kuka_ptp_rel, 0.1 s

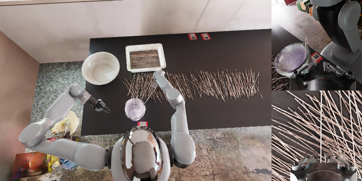R joints 7 81 -88 22 -11 25 -45, 637 -236 17, 13 -11 -99, 63 78 0, 19. L joints -26 -17 75 -93 -41 -41 80, 305 224 327, -37 -68 -63, -71 65 -27, 19. Camera 52 12 1389, 37 -1 -93, -4 -100 -1

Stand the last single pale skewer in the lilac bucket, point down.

R: PTP_REL {A1 0.07, A2 -0.03, A3 -0.02, A4 0.09, A5 -0.06, A6 -0.11, A7 0.12}
R: GRIP(20.1)
L: GRIP(20.0)
